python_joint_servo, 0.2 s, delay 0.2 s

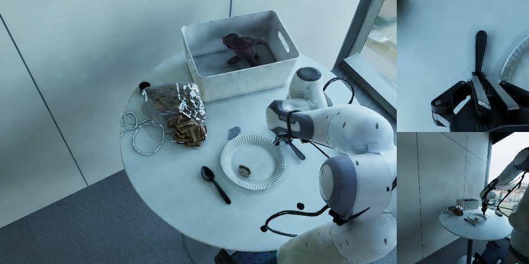R joints -14 -11 -18 -145 -7 136 -27, 376 -236 23, 0 -1 -100, -1 100 -1, 13. Camera -97 450 1206, 47 -31 -83, -55 -84 0
arm.servo_j([-0.245, -0.197, -0.313, -2.536, -0.128, 2.370, -0.476])
arm.gripper.move(0.013)

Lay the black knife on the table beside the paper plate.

arm.servo_j([-0.245, -0.196, -0.314, -2.536, -0.128, 2.370, -0.476])
arm.gripper.move(0.034)
